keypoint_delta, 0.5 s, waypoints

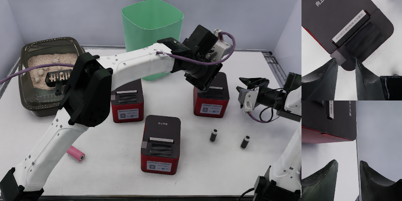R 329 592 658, -72 20 67, 8 -93 37, 33. L 190 567 622, 55 69 47, 65 0 -76, 23. Camera 699, 2 72 69, 100 -2 0

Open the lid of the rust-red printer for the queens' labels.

R500516521488492489479497477 L506500496503495504496495510
